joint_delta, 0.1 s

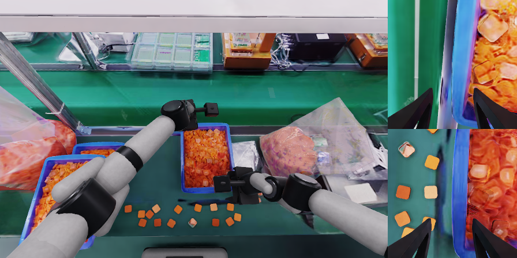R joints -51 68 -76 -112 13 11 -40, 352 -151 88, 3 46 -88, 100 7 7, 45. L joints -47 -7 -44 -47 -29 36 -58, 599 -35 85, 20 -18 -96, -98 -10 -18, 44. Camera 198 -35 753, 49 -2 -87, -1 -100 1

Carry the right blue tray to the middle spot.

R511485504511495500515492 L507494501506495493505493
